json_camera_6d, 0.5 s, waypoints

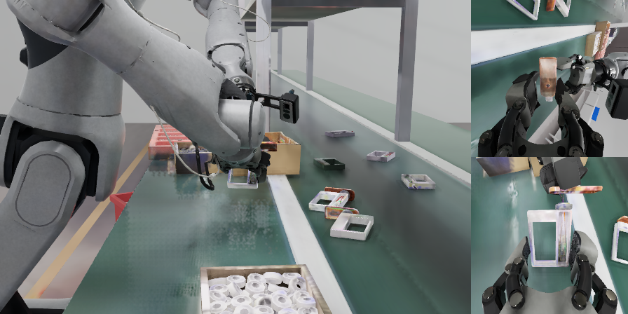R 17 24 1128, 10 30 95, 99 3 -11, 62. L 46 -30 1185, 25 70 -66, -7 -67 -74, 22. Camera 309, 0 -98 -19
{"right": {"position": [0.017, 0.024, 1.128], "rotation": [0.061, -0.953, 0.298, 0.993, 0.028, -0.113], "gripper": 0.062}, "left": {"position": [0.046, -0.030, 1.185], "rotation": [0.966, -0.230, 0.118, -0.070, -0.672, -0.738], "gripper": 0.022}}

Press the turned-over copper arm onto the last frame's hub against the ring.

{"right": {"position": [0.017, 0.025, 1.127], "rotation": [0.061, -0.952, 0.302, 0.993, 0.028, -0.114], "gripper": 0.022}, "left": {"position": [0.045, -0.022, 1.176], "rotation": [0.966, -0.231, 0.117, -0.071, -0.672, -0.737], "gripper": 0.000}}
